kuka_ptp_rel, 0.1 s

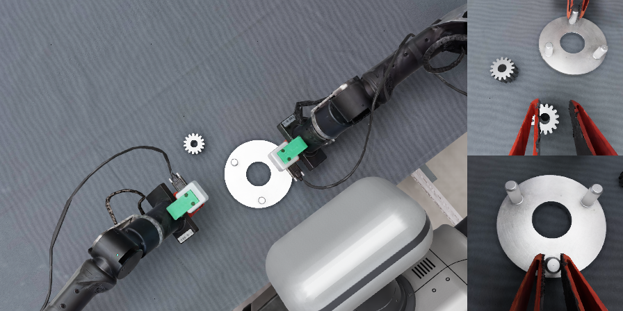R joints 2 135 -48 -42 -48 0, 265 -62 26, 2 65 -76, 100 -1 2, 14. L joints -14 126 -51 18 44 18, 308 125 78, 0 -64 -77, -100 0 0, 29. Camera 265 63 1344, 5 -4 -100, -62 -79 0

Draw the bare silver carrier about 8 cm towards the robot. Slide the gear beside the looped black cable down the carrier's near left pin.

R: PTP_REL {A1 -0.38, A2 -0.14, A3 0.57, A4 -0.71, A5 -0.26, A6 0.42}
R: GRIP(0.0)
L: PTP_REL {A1 -0.03, A2 -0.20, A3 -0.82, A4 -1.48, A5 -0.28, A6 1.77}
L: GRIP(66.3)
